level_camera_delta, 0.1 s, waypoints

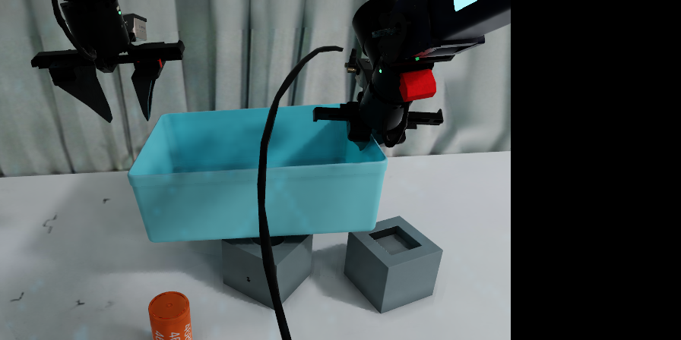R 160 296 623, -5 81 58, -100 -5 0, 3. L -159 212 539, 11 97 22, -99 9 9, 48. Camera 470, 0 48 88, 100 0 0

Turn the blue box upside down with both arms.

R495484476507505507497 L500501500500500500499
